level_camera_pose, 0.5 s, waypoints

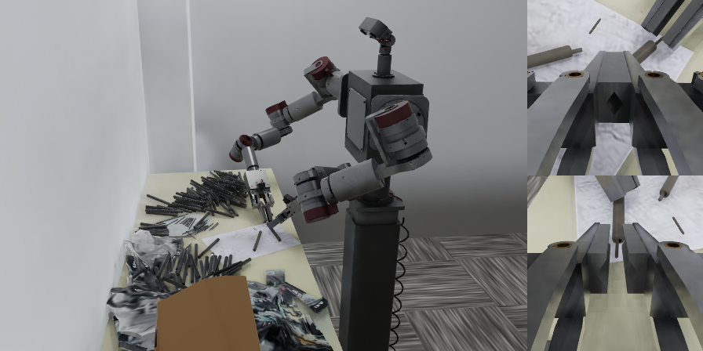R 13 832 1823, 24 61 -75, -95 -1 -32, 9. L 32 827 1762, -63 70 33, 46 0 89, 0. Camera 856, 0 34 94, 100 0 0
R503708706524561425405499468009 L508707691437570533546500589000

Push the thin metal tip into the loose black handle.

R502708709524562425405499468000
